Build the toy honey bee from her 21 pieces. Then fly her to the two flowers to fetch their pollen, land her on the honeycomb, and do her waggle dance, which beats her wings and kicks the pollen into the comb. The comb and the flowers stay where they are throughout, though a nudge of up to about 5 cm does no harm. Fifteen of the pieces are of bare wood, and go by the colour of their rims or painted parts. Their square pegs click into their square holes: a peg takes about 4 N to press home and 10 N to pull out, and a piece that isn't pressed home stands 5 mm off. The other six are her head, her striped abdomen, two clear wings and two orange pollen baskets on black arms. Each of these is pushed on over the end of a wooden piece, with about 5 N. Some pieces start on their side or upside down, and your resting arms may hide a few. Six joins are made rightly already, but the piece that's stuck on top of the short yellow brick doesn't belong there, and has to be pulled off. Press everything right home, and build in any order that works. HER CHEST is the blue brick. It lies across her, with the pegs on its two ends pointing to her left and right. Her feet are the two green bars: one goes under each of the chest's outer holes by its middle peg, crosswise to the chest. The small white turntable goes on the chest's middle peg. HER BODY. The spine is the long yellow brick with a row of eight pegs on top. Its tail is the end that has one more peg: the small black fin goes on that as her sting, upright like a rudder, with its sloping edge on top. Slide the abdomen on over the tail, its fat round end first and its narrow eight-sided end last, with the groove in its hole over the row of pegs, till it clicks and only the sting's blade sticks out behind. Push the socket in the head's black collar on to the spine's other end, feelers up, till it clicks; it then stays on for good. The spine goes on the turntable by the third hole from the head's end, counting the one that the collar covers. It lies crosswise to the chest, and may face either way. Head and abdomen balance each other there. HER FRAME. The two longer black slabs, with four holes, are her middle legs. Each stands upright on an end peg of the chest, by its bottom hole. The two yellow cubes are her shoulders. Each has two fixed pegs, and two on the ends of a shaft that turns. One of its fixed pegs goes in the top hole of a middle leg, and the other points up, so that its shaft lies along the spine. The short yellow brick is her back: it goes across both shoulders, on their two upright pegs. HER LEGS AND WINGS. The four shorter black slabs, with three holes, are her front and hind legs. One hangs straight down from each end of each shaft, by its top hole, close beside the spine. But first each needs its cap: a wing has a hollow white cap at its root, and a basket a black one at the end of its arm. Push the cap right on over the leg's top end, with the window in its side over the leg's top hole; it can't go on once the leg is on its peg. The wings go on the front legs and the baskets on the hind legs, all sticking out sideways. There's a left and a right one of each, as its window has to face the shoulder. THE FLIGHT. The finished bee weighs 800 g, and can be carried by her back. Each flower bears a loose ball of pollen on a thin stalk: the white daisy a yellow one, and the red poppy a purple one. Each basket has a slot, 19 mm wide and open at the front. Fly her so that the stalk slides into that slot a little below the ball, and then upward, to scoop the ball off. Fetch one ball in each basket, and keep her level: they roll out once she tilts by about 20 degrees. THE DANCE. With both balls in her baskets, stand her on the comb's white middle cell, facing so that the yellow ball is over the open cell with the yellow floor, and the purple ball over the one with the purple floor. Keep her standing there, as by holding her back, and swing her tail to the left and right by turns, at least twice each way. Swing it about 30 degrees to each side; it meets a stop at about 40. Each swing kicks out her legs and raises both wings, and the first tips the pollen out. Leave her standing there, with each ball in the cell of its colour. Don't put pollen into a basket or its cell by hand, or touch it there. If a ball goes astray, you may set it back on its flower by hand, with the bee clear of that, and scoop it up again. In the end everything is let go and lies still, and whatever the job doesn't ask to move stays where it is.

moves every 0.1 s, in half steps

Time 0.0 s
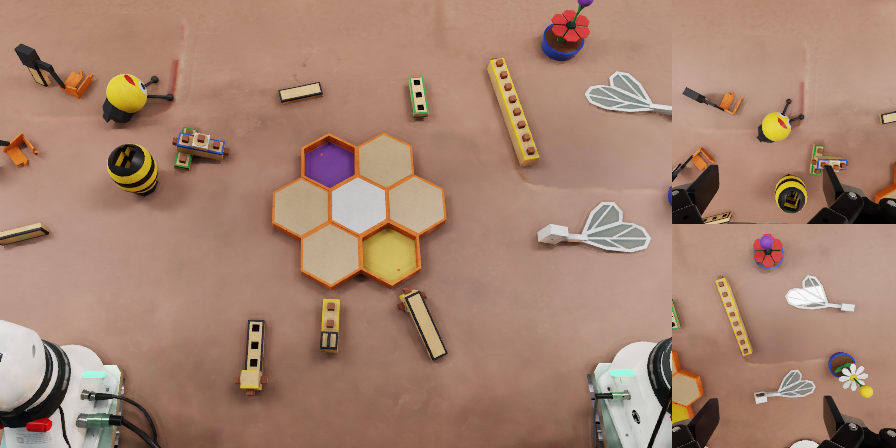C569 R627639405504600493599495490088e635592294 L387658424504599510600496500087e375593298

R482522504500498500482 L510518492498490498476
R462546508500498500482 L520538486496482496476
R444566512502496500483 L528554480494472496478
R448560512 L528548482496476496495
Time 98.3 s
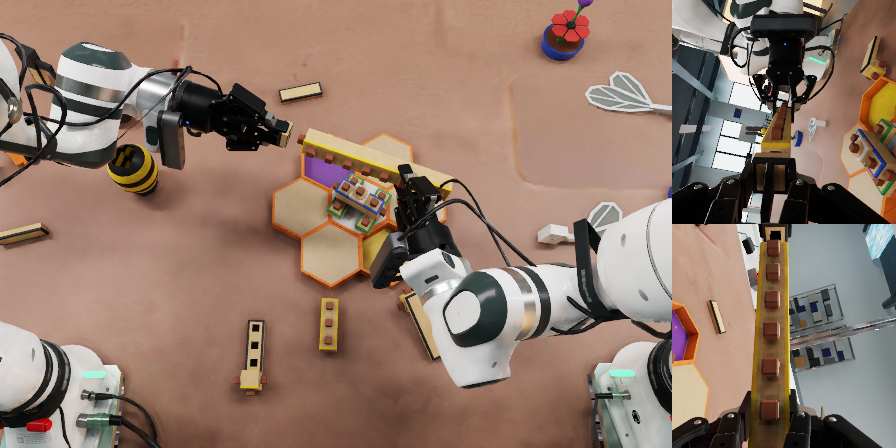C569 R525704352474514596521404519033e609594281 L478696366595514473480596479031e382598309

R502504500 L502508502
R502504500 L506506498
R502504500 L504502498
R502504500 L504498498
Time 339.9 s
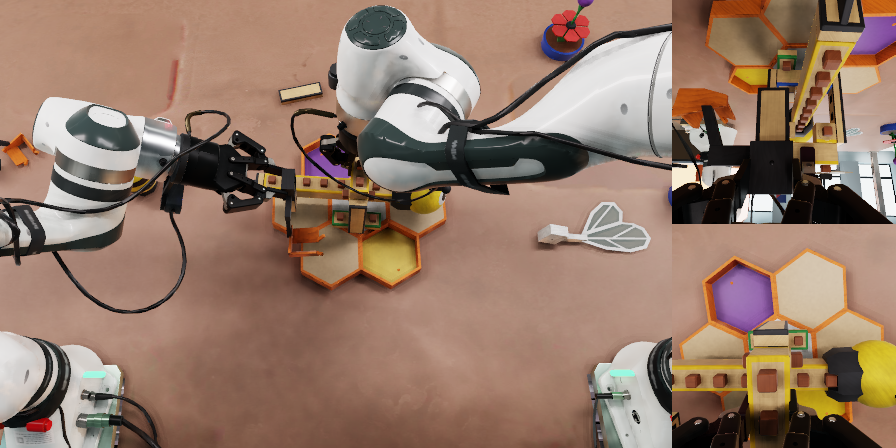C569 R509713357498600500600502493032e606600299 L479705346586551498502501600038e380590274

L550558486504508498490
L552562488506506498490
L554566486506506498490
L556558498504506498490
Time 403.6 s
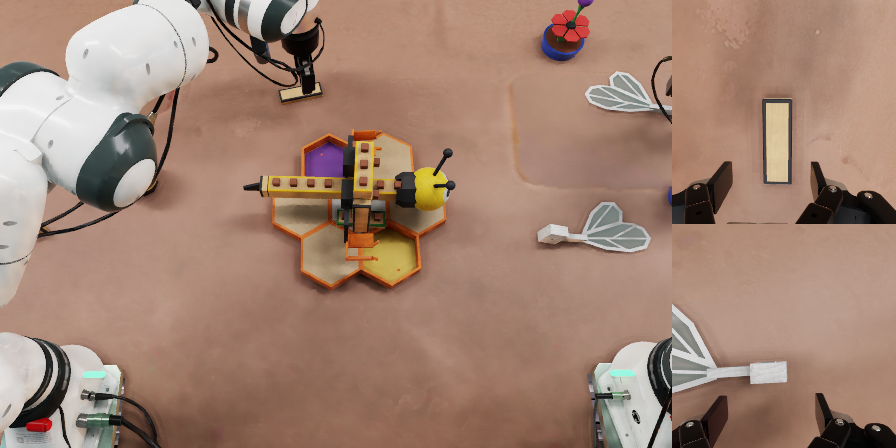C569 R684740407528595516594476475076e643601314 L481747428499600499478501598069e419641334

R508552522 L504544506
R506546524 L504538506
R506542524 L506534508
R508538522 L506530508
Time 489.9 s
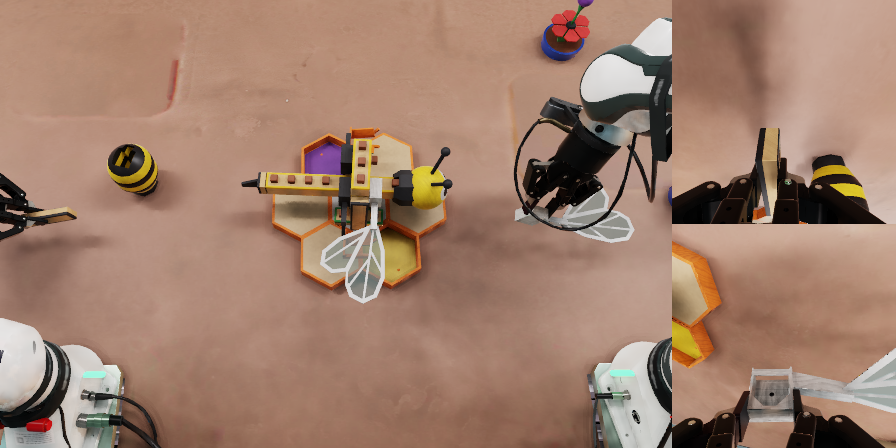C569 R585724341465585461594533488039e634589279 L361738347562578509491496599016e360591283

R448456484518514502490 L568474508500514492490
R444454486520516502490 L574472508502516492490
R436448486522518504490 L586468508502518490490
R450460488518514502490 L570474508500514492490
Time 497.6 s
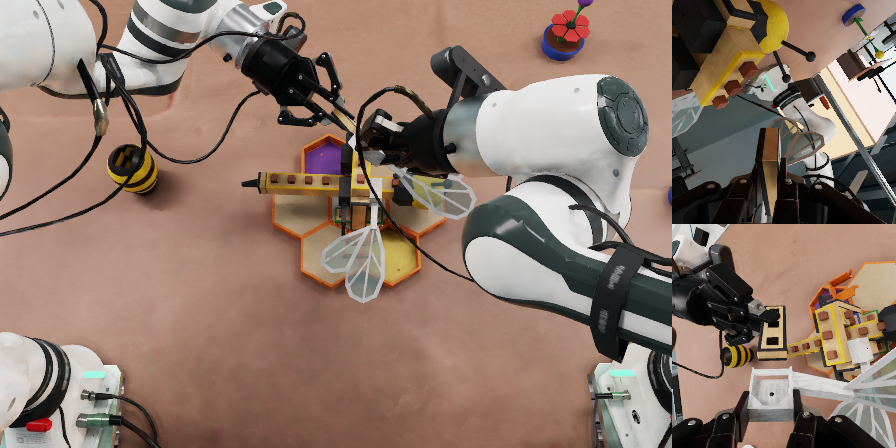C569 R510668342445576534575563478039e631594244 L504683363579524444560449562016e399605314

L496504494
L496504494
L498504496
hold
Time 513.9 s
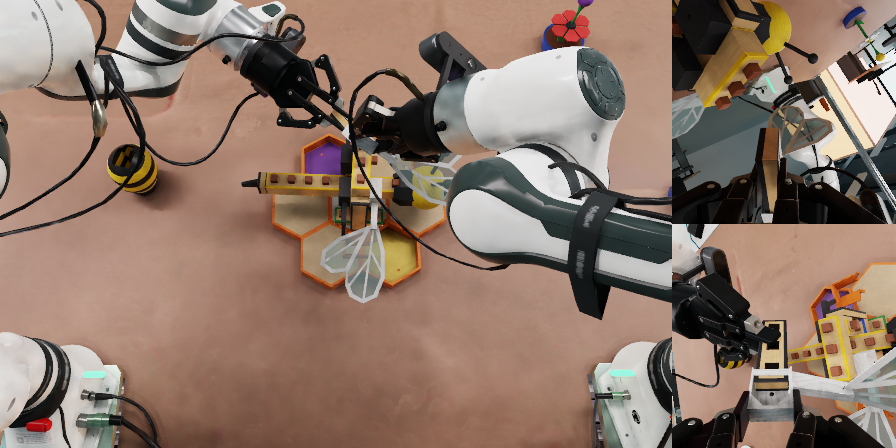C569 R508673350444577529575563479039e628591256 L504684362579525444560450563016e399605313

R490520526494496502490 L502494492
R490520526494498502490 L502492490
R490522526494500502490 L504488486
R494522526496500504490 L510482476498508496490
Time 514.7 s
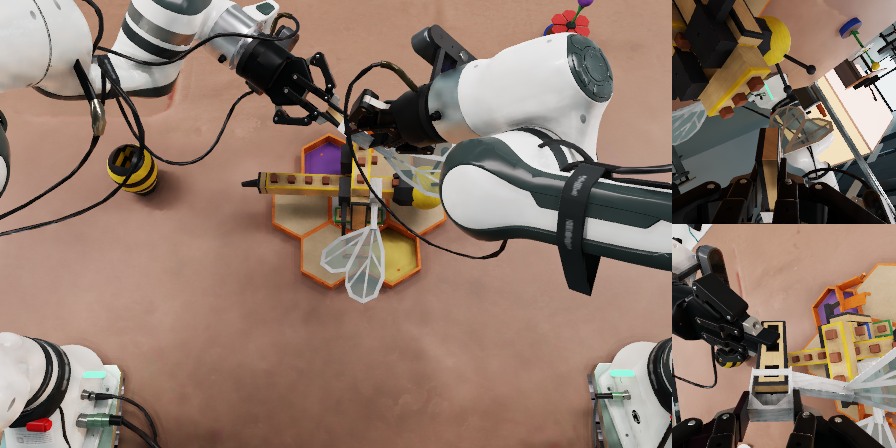C569 R507675353443578526576563481039e626590262 L502686365580526447559450564016e398605314

R504532534492502504490 L534448436496516492490
R504530534492504502490 L534448434496516492490
R504528532490506498490 L534446432494516492490
R502524524494508500490 L530452440494516492490
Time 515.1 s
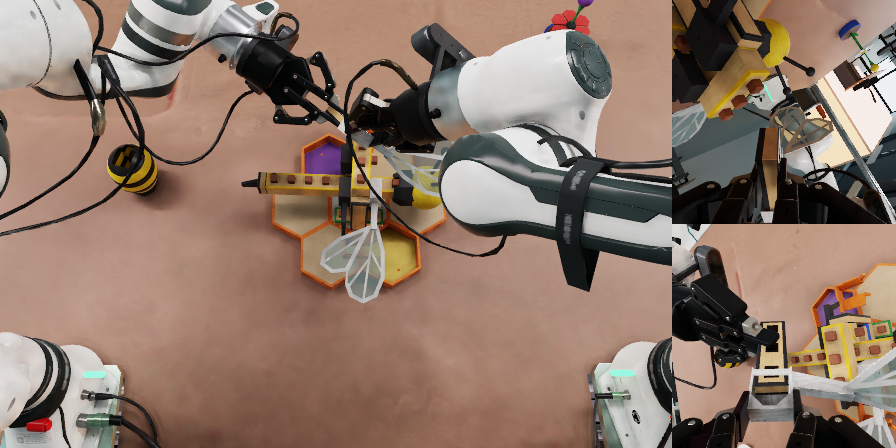C569 R507675354443578526576562480039e626590262 L502686365581527447558450564016e398605314

R500520520498508500490 L526458446496514492490
R500518518500508500490 L524460448496514494490
R500514514500508500490 L522464452496514494490
R500512510502508502490 L520466456496512494490
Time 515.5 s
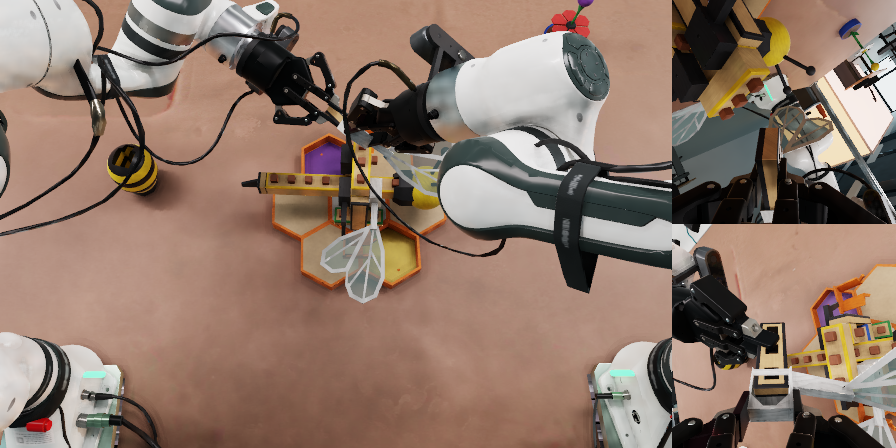C569 R507676354443578527576562480039e626590262 L502686365580526447559450564016e398605314

R500510508502508502490 L518472462496510494490
R500506504502508502490 L516476468496510496490
R502504502502508500490 L514482474498508496490
R504502500502508500490 L510488484
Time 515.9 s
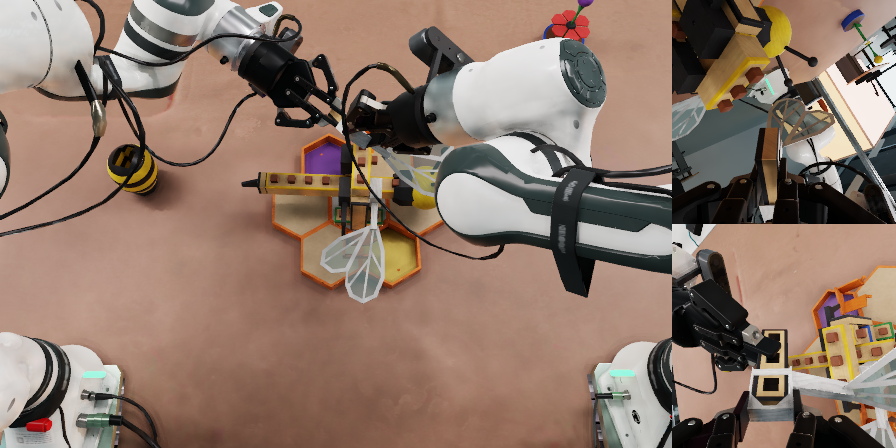C569 R506676354443577528575562480039e625590263 L503685363580525445559450563016e399605313

R504500500502506500490 L506490488
L506490488
L506490488
L506490488
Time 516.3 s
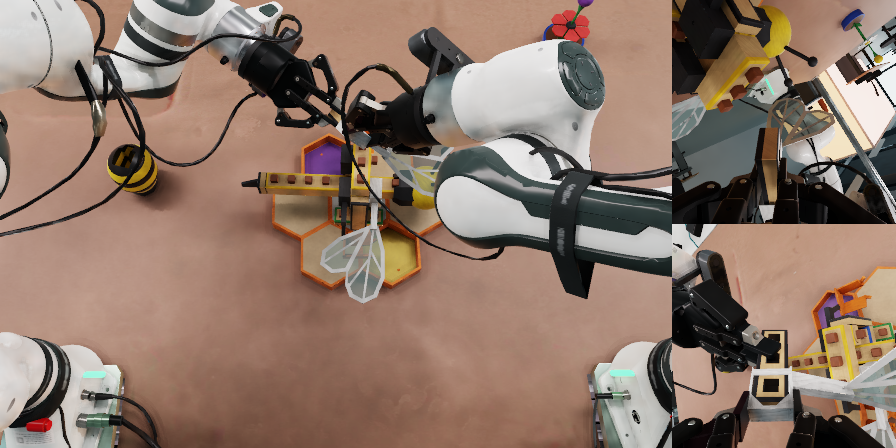C569 R506676354444577529576562480039e625590263 L503685363580525445559449563016e399605313

L506490488
R504500500 L506492490
R504500500 L506492492
R506500500 L506492492
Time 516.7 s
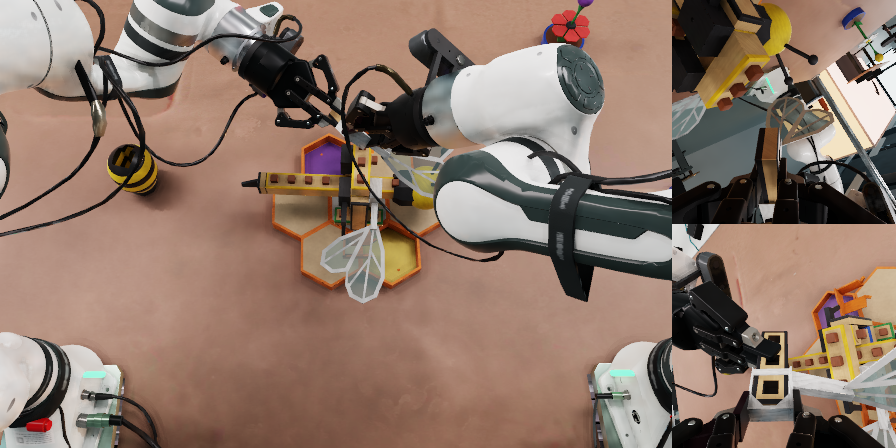C569 R506676354444577530575563479039e625591262 L503684363580524445559449563016e399605313

R506500500 L506492492
R506500500 L506492492
R504506510498506498490 L510486486
R504514522494512496490 L512480478500504498490
R506518526492510494490 L516472470498506498490
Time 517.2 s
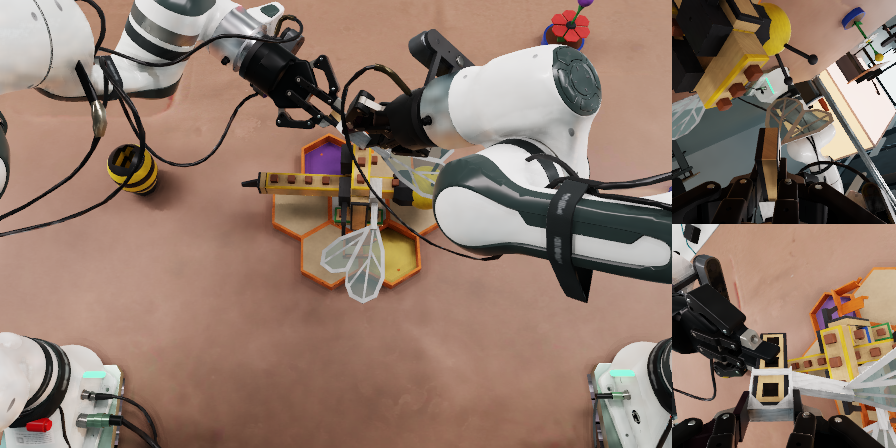C569 R506677355445578531575562477039e625591262 L504684363580525445559449563016e399605313

R506520530488508494490 L520466462498508496490
R508522532490502500490 L522460456496510496490
R510524534490496504490 L524456450496510496490
R510526534494502500490 L526454448496512494490
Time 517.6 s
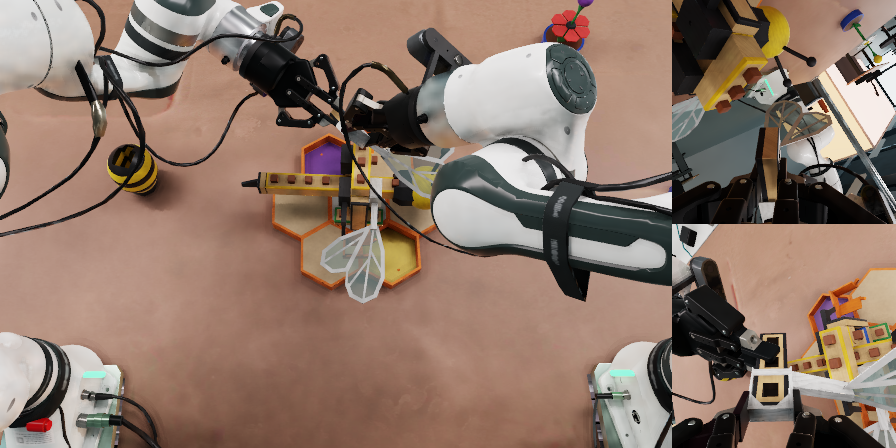C569 R506677355446578531575561476039e624591262 L504684363580525445559449563016e399605313

R508526534494508496490 L526454446496512494490
R508526532500510498490 L524454444494512494490
R508526532504508500490 L524454444494512494490
R510524530498502502490 L524454444494512494490
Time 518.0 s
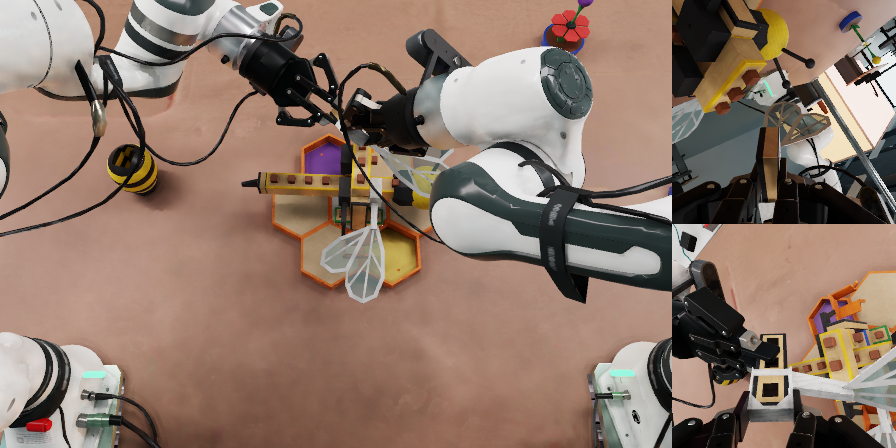C569 R506677356448578533575561475039e623591262 L504685364580525446559449562016e399605313

R512524528492500500490 L524454444494512496490
R510518520492500500490 L520462452494510496490
R508512514494498500490 L516470460494508496490
R508508510 L512474466496508498490
R506506506 L510478470496506498490
R506504504496498502490 L508482474496506498490
R506502500 L504486478496506498490
R504498498 L502490484
R504496496 L500494488496504500490
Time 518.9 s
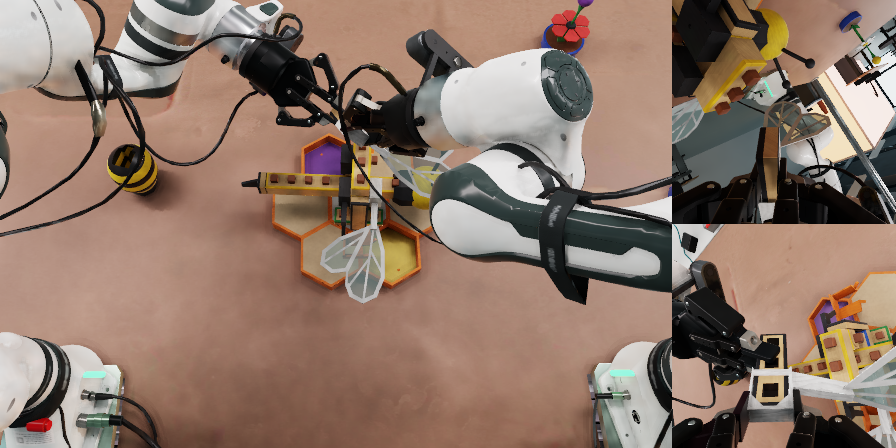C569 R506677356448578534575561475039e623591262 L504685364580525446559448562016e399605313

R504496494498498502490 L498496490
R504496494 L498496490
R504496494 L498496490
R504496494 L498496490
R504496494 L498496490
R504496494 L498496490
R504496494 L498496490
R504496494 L498496490
R504496494 L498496490
R502498496498500500490 L500498496498502500490
R500500500 L500500500500500500490
R500500500500500500514
R500500500500500500513
R502500500500500500513
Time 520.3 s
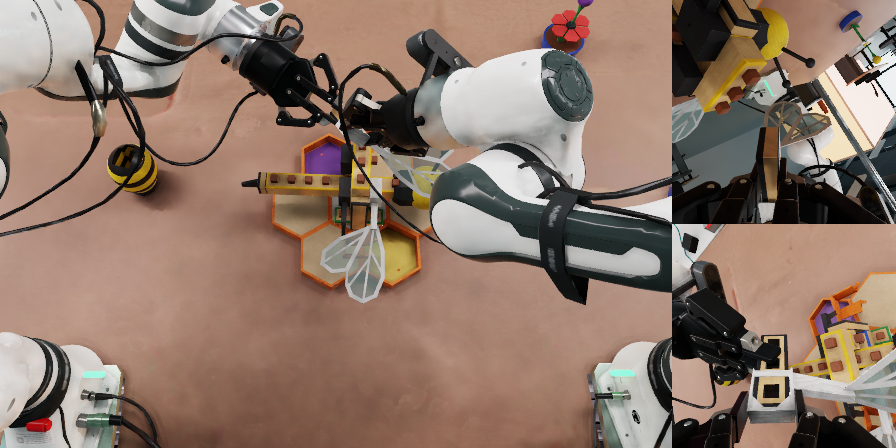C569 R505676356447578534575562475048e623591262 L504684363580525445559448562016e399605313

R502502498500500500508
R502504496 L496502508
R502506496 L492502512
R502506496 L492502512
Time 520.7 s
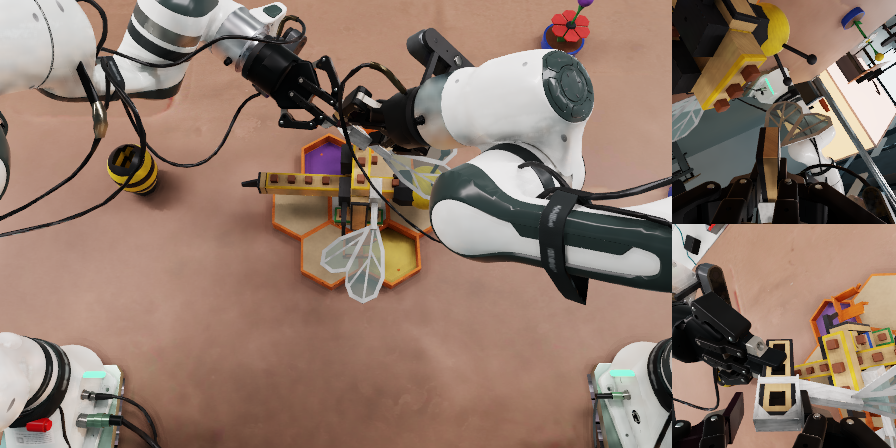C569 R505676356447578534575562475052e623591262 L504684362580525445559448562016e399605313

R502506496 L492502512
R502506496 L494502510
R504504496 L496500506
R504504496
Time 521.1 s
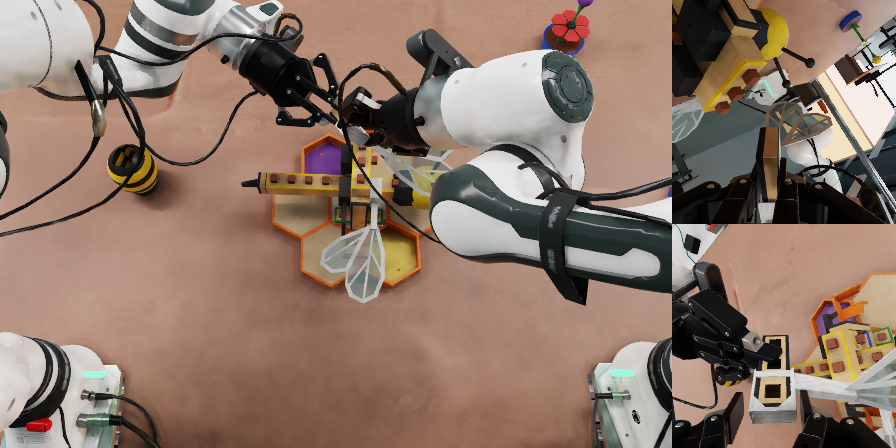C569 R505676356447578534575562475052e623591262 L503685364580525446559449562016e399605313

R504500498 L498498498494496502490
R502494498502502498500 L498496496490492504490
R502486498506504500500 L496492492482484506490
R502480498508506500500 L492490488474478508490
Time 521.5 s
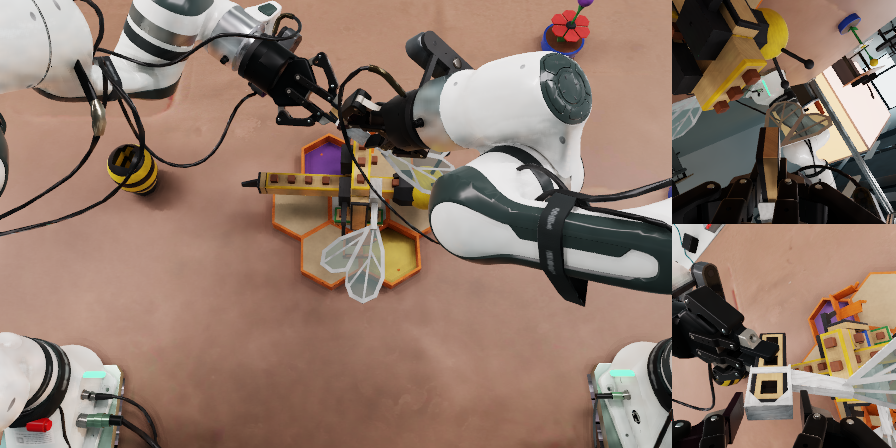C569 R505677355448578534575561475052e623591262 L504684364581524447557451566016e398604313

R504472498512508500500 L488486482468472510490
R506464500516510500500 L486482478466470512490
R508458500518512498500 L484480474464468514490
R512456500520512498500 L484478472464468514490
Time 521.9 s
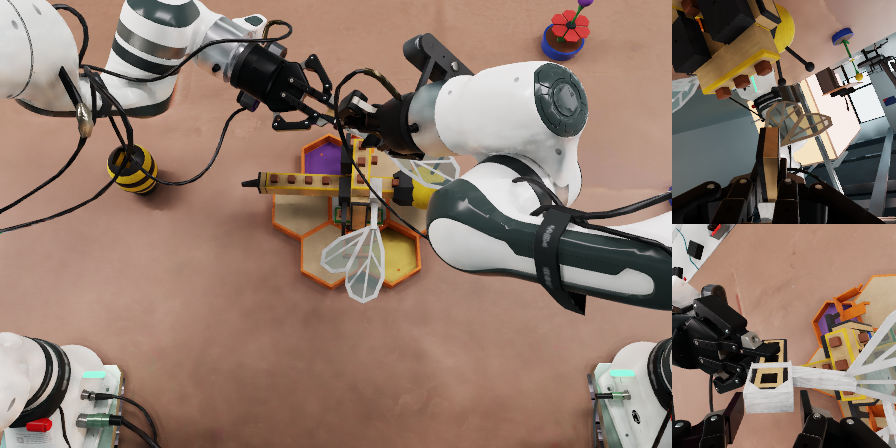C569 R504675355449577538574562475052e622592259 L502683363587520455549465580016e395601309

R512458500520514498500 L488478470466470512490
R514460502518514500500 L490480468466472512490
R514466502518512500500 L494482468470476512490
R516470504516510500500 L496484470472478510490
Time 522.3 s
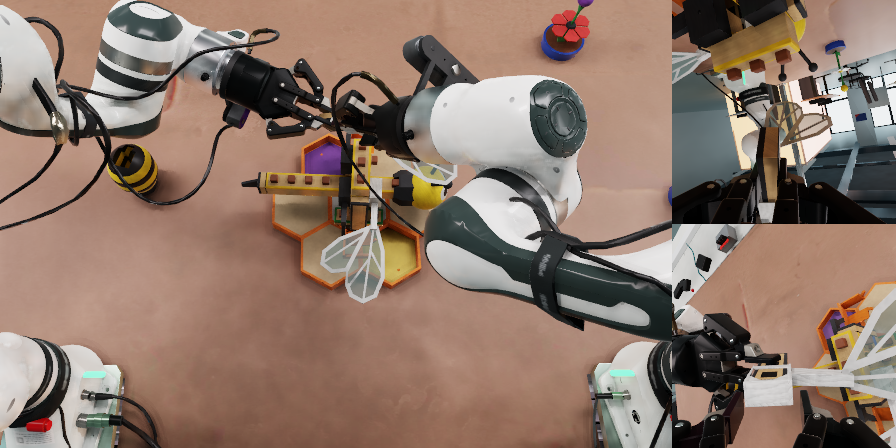C569 R503672354450575544573563476052e621593254 L500680361591519464539479589016e391597303

R516476506514510498500 L500488476480484508490
R518480506512508498500 L502492480488490506490
R516482506510506498500 L502496486492494504490
R516484506510506500500 L504496490494496502490
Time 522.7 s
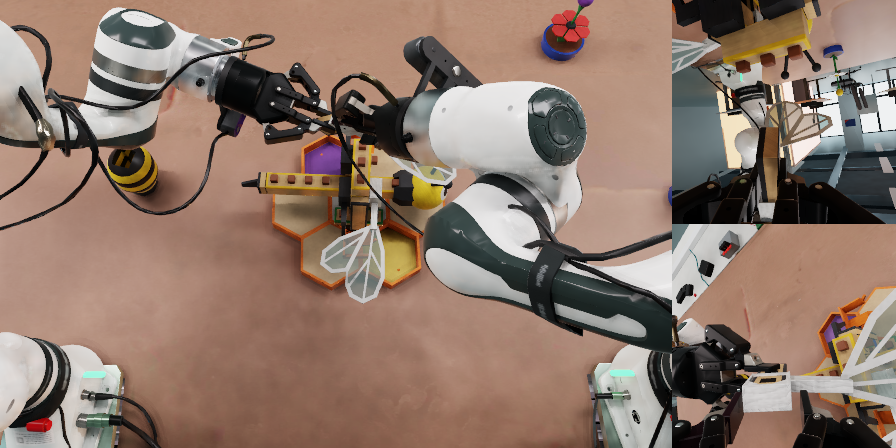C569 R504671354451574546573564476052e620594252 L500679359593519467536484592016e389595299

R516484506508506500500 L506498492494498502490
R516484506508506500500 L506498492494498502490
R514486504508504500500 L506498492
R512488502506504500500 L504496492
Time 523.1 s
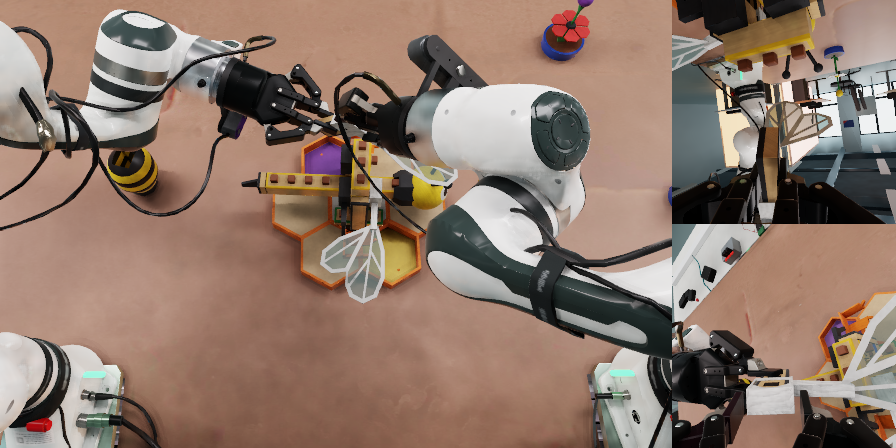C569 R505669355452573548573564476052e620594250 L500679359593519467535486592016e389595299

R508494500 L502496494
R504498500 L500496498
hold
R496502500
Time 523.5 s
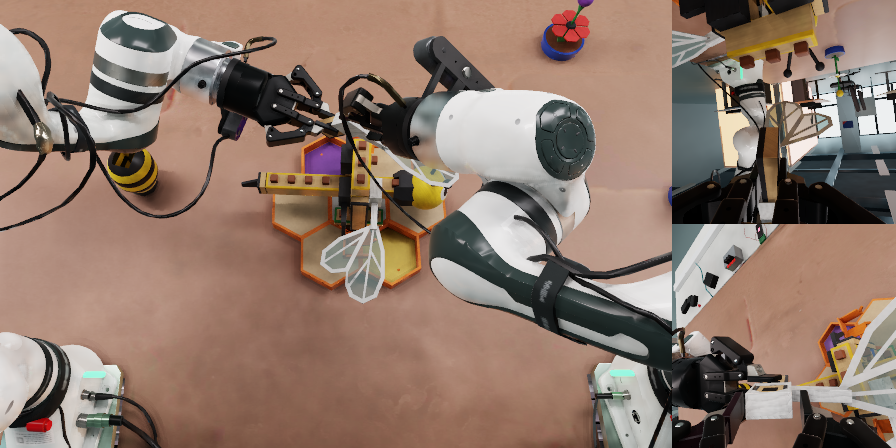C569 R506669355453572551573564476052e620595247 L500679358593519467535487593016e389595298

R494502500
R494502500
R494502500
R494502500
R494502500
R494502500
R494502500
R494502500
R494502500
R494502500
R494502500
R494500500
R494498500
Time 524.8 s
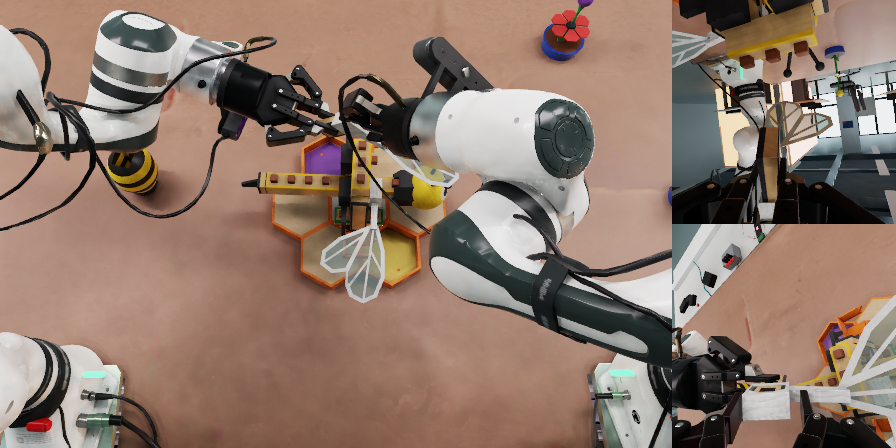C569 R506669355453573550573564476052e620595248 L500678358593519467535487593016e389595298

R494496500
R496496500
hold
hold
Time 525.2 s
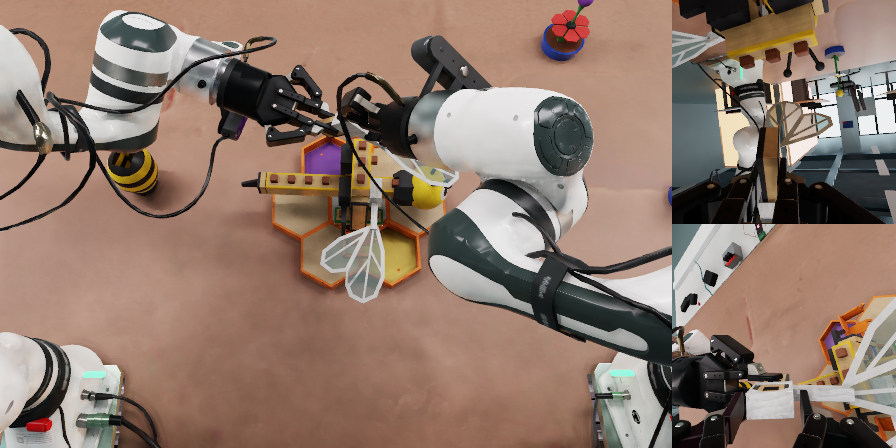C569 R505669355452572550573564476052e620595248 L500678358593519468535487593016e389595298

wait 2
R500502500504500494500
R498504500508502490500
R498506500510502490500
R502506502510504488500
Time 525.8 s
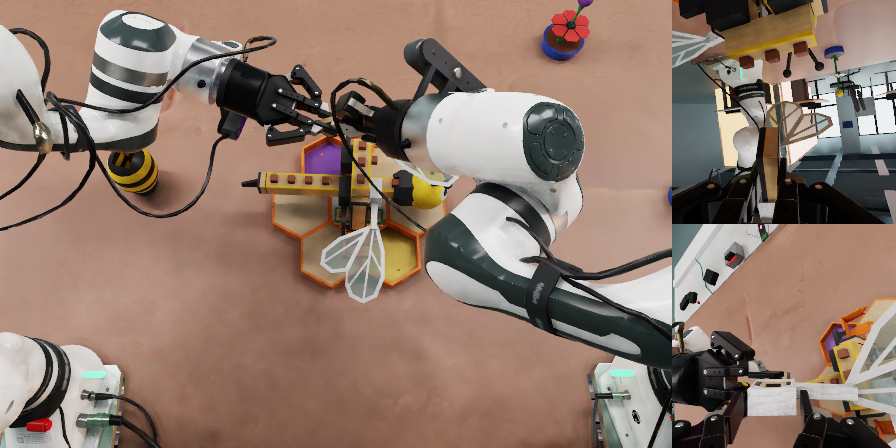C569 R504670354453573551575563479052e619595248 L500678358593519468535487593016e389595298

R508502502508506492500
R512498504508506494500
R514496504506506494500
R516494502506506494500
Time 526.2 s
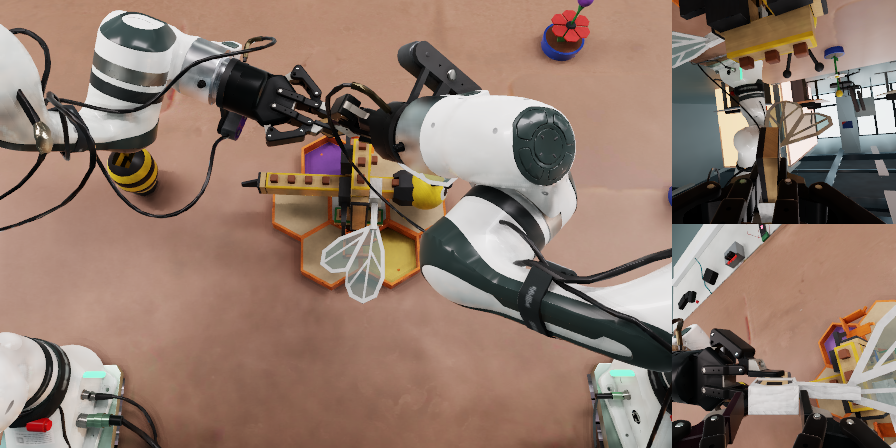C569 R503670355454573551576562479052e617595248 L500679358593519468535487593016e389595298

R516494502506506496500
R516494502506506496500
R514496500504506496500
R512498498504504496500
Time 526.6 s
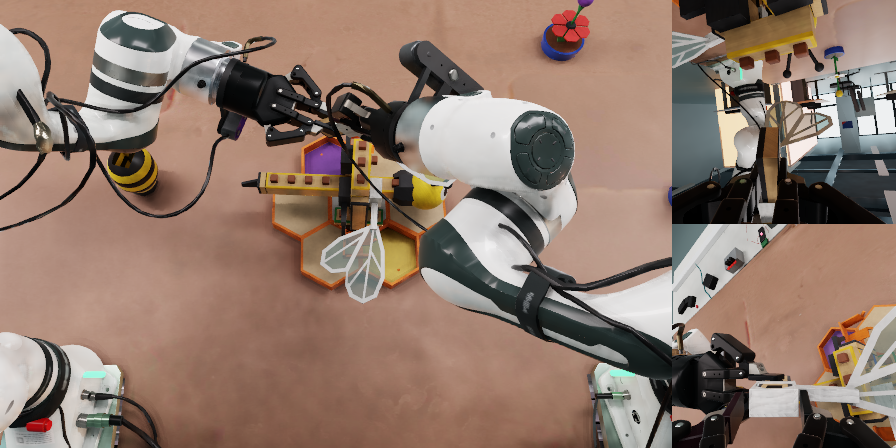C569 R504670355456572553576562479052e617596246 L500679358593519468535487593016e389595298

R510500498
R506500500
R504504500
R502506502
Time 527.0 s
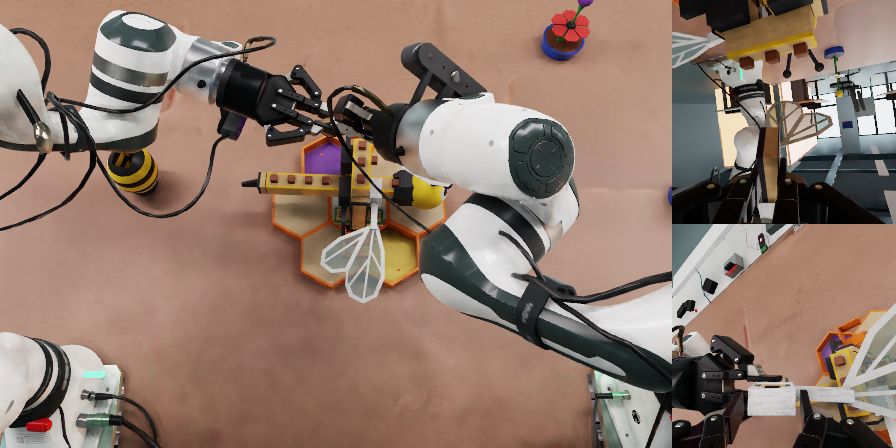C569 R505669355458572555577561479052e616597243 L500679358593519468535487593016e389595298

R500504500
hold
hold
hold
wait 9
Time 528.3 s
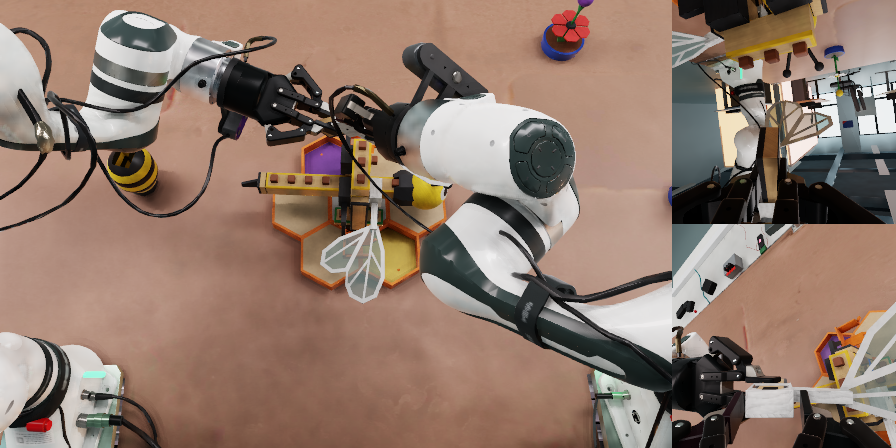C569 R505669355458572555576561479052e616597243 L500679359593519467535487593016e389595299

hold
hold
R498502500498498500460
R498502500498498500460
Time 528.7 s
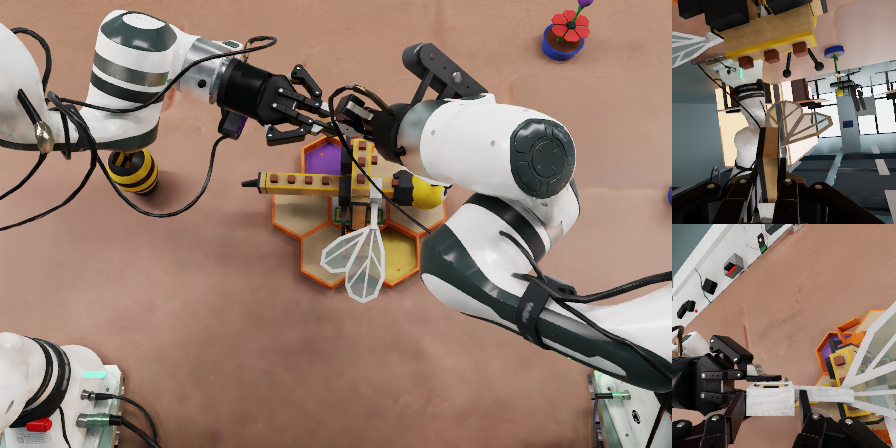C569 R505669355457572555576561479045e616597243 L500679359593519467535487593016e389595299

R498502500498500500460
R498502500500500500461
R498502500500500500461
R498502500500500500461
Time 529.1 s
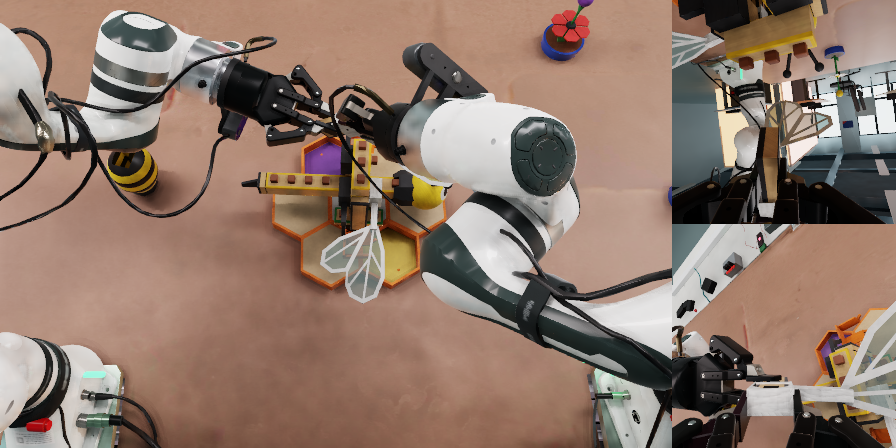C569 R505669355457572554576561478039e616597244 L500679359593519467535487593016e389595299

hold
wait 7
L500500498500500500514
L500500498500500500513
L500500498500500500513
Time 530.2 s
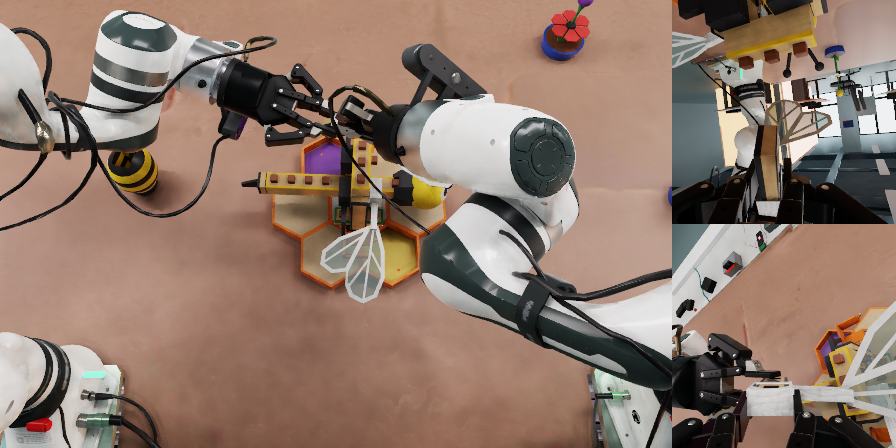C569 R505670354457572554576561478039e616597244 L500679358593519467535487593027e389595299

L500500500500500500505
R504494506
R506492508
R504492506
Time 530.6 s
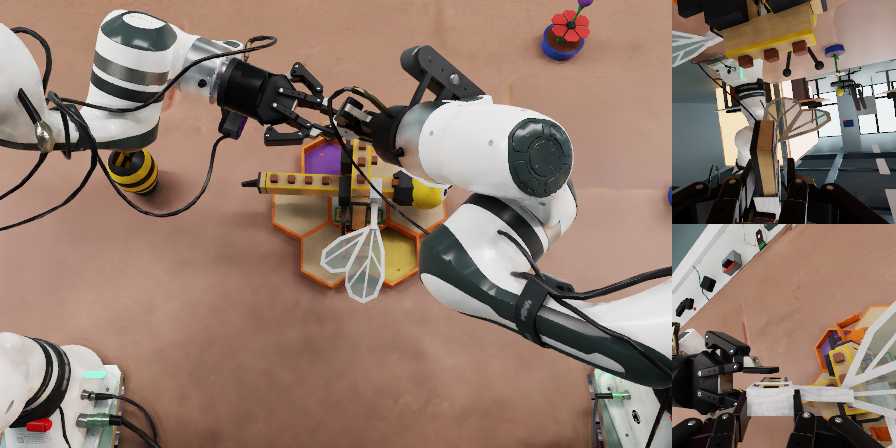C569 R505671355457572554576561478039e616597244 L500678358593518467535486593030e389595299

R504492504
R502492502
R502494500
R502494500
R502494500 L480500506
R502496500 L462496512
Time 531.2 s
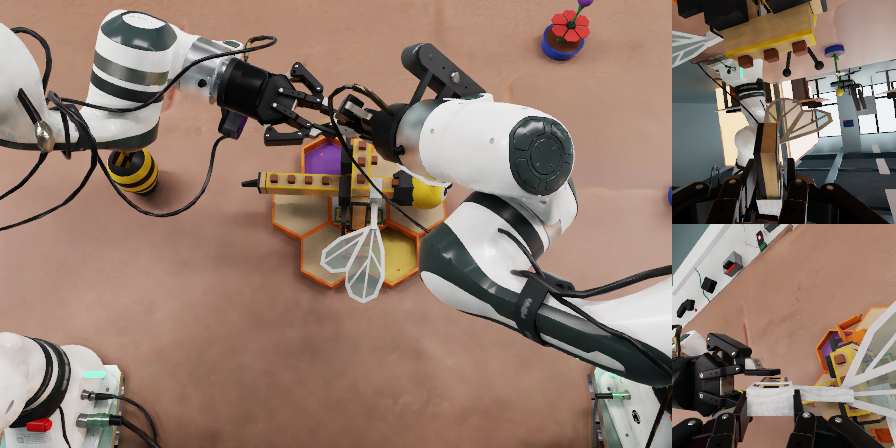C569 R505670355457572554576562478039e616597244 L500678359593518467535486593030e389595299

R502496498 L444492516
R504498498 L432488518
R532504504498498494490 L436490514500498504500
R562510510494500492490 L444494510500496506500
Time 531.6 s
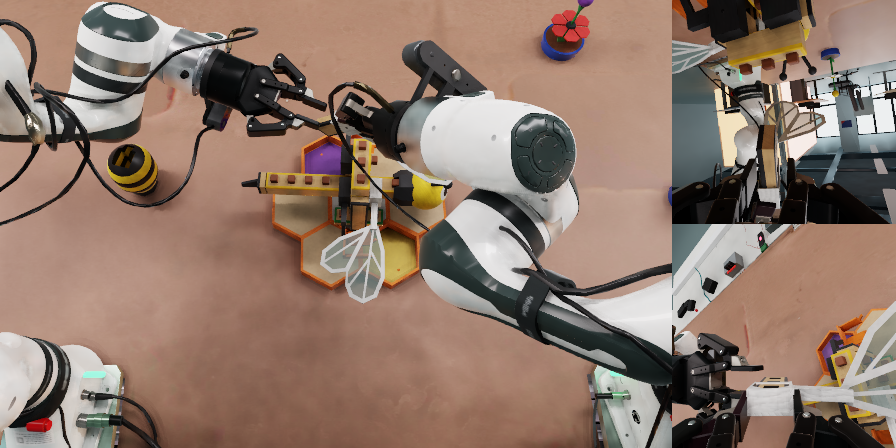C569 R506669356457572554576561479039e617597245 L493678363593519468534486593030e387595299

R578516510490500490490 L456496500500496508500
R594524508488500490490 L468512494498492516500
R600528506488500490490 L478528494496488524500
R596528502488500490490 L484534494496486528500
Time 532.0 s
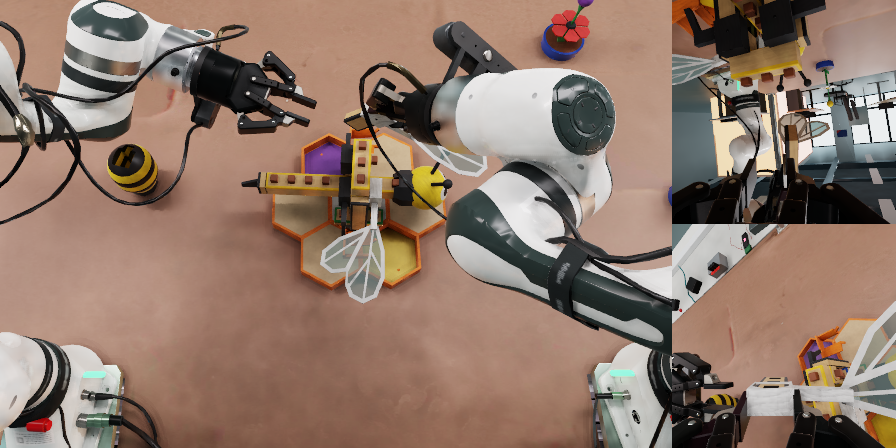C569 R518670360460577550578557476039e622595245 L490681365593525472532487594030e386594298

R570524496492500492490 L492548492496482534528
R544518488496502494490 L498558490496478540528
R524514484 L502566490496474544527
R516512482 L502570488496474546513
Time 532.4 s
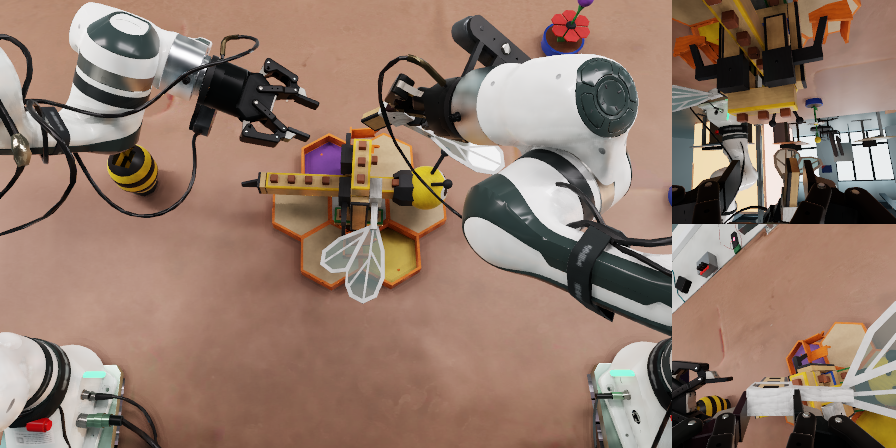C569 R523671361461579548579555474039e625595245 L491691367589542481524493597057e386593295

R516512482 L500564490496474544500
R516512484 L496556492496476540500
R514510486 L494546492496480534500
R512506492 L490528492498486522500
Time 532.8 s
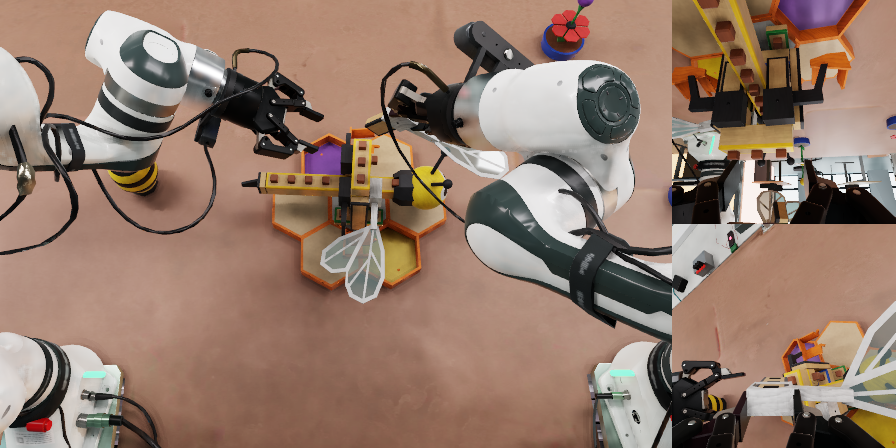C569 R524673359462579548580554474039e625595243 L492700367581557490514497599058e387593293

R506504496 L490522494498488518500
L488522494498488518500
L488524494496488518500
R496500500 L492522492496490518500
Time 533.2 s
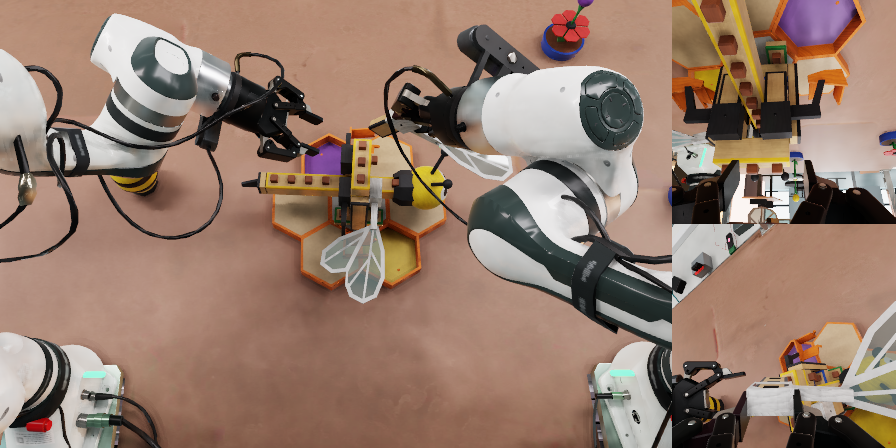C569 R525673359463579548580554474039e626596242 L492703367577563494510498599058e388593292

R496500502 L494522492496490516500
R496500502 L494524494498490516500
R496500502 L496526496498490516500
R496500502 L496522496498492512500
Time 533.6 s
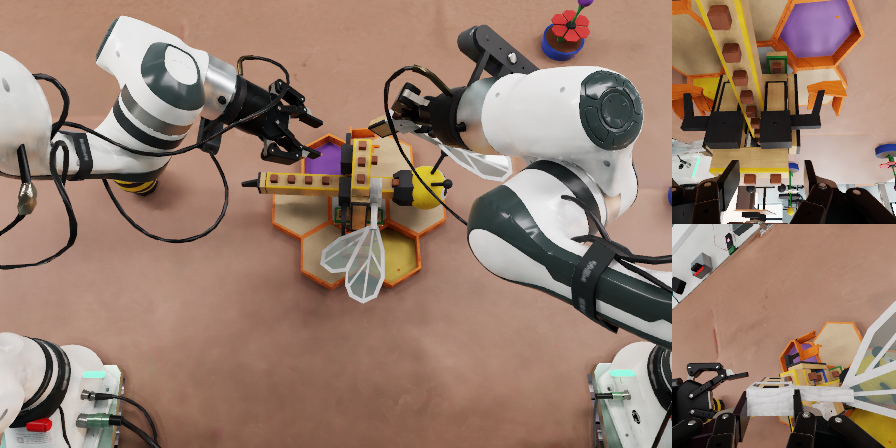C569 R525673359463579548580554474039e626596242 L492705367574567496507498600058e389593292

R496500502 L496518496496494510500
R496500502 L494514496496496508500
R496500502 L494512498498496506500
R496500502 L494510498498496506500
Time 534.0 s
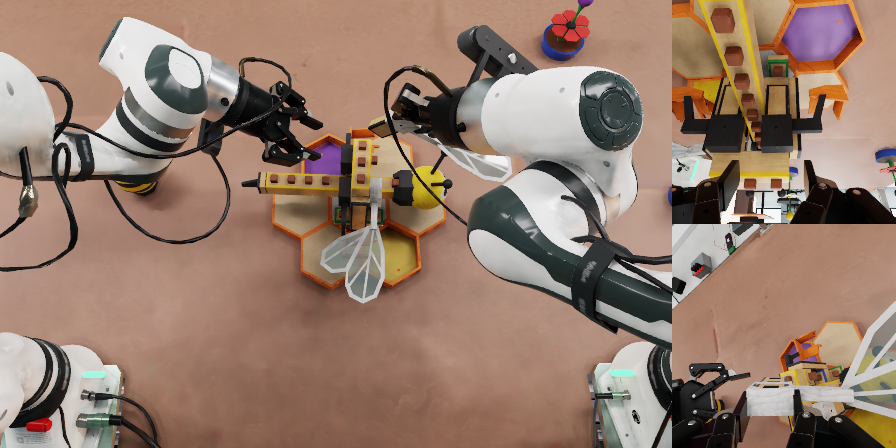C569 R525673358463579548580554473039e626596242 L492706367573568496506499600058e389593292

R496500502 L496508498498496506500
R496500502 L496508496
R496500502 L498506496
R496500504 L498504498
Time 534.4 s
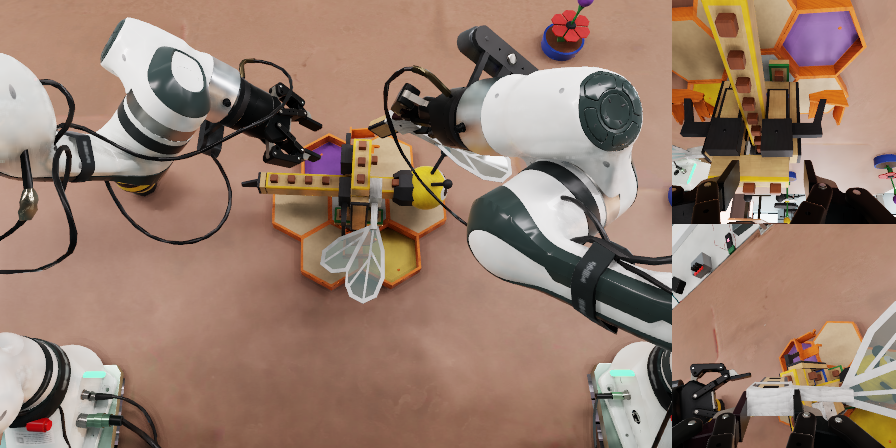C569 R525673358463579548580554474039e625596242 L492707367571570497505500600058e389593292

R496500504
R496500504
R496500504
R498500504
hold
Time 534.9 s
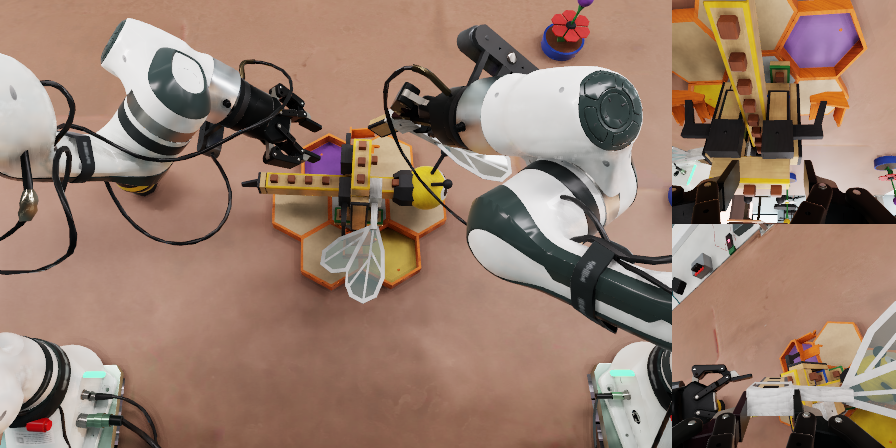C569 R525673359463579548580554473039e625596242 L492707367571570497505500600058e389593292

hold
hold
hold
hold
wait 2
